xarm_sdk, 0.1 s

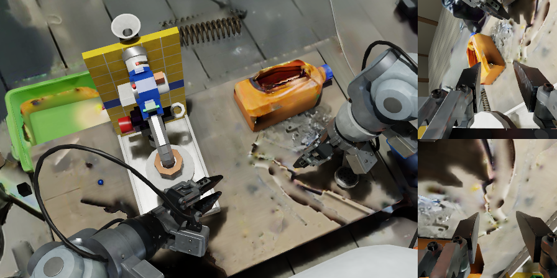R 333 -269 82, 11 34 -93, -45 85 26, 40. L 316 -77 185, 28 -84 -46, -50 28 -82, 34. Camera 100 30 984, 35 -15 -92, -39 -92 0
right.set_servo_cartesian([332.6, -268.5, 81.8, 164.3, 14.4, -156.0])
right.set_gripper_position(337)
left.set_servo_cartesian([316.3, -76.6, 185.4, -119.3, -20.1, -150.4])
left.set_gripper_position(285)

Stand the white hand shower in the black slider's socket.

right.set_servo_cartesian([329.8, -280.7, 74.9, 165.8, 11.2, -163.7])
right.set_gripper_position(332)
left.set_servo_cartesian([319.7, -86.1, 197.0, -121.0, -11.7, -153.5])
left.set_gripper_position(278)
